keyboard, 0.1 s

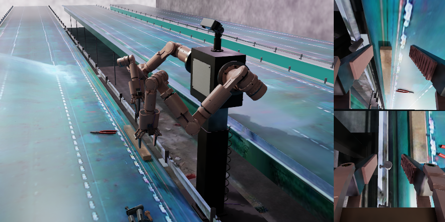R -156 723 1975, 17 87 -47, -94 0 -34, 44. L -92 709 1481, -9 97 25, -94 0 -34, 63. Camera 819, 0 34 94, 100 0 0

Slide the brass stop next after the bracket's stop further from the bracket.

esc
